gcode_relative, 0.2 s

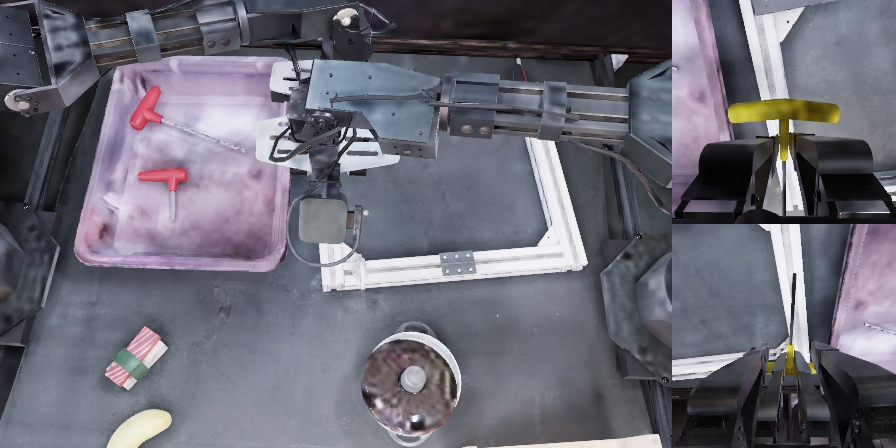R 124 -1 148, 21 1 -98, -1 100 0, 30. L 180 1 112, -8 3 -100, -2 -100 -3, 7. Camera -232 -25 778, 40 2 -92, 5 -100 0

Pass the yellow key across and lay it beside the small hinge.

T1 G91 G1 X4.6 Y0.1 Z-9.1 A0.0 B0.0 C0.0 S31.6
T2 G91 G1 X-0.4 Y1.1 Z-0.1 A-0.2 B0.2 C0.0 S0.0
